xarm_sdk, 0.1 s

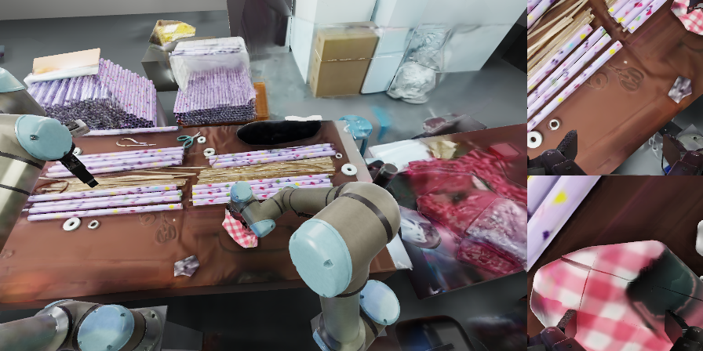R 388 28 23, 14 11 -98, -73 -66 -18, 88. L 371 447 424, 0 0 -100, -68 -73 0, 87. Camera -86 -55 955, 62 -4 -79, -9 -100 -1
right.set_servo_cartesian([388.1, 28.5, 23.3, -169.6, -0.5, -48.1])
right.set_gripper_position(850)
left.set_servo_cartesian([370.8, 447.4, 423.7, -179.8, 0.0, -43.2])
left.set_gripper_position(847)

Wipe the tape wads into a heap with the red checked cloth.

right.set_servo_cartesian([388.6, -15.2, 24.3, -169.6, -0.5, -48.4])
left.set_servo_cartesian([370.8, 447.4, 423.6, -179.7, 0.1, -43.2])
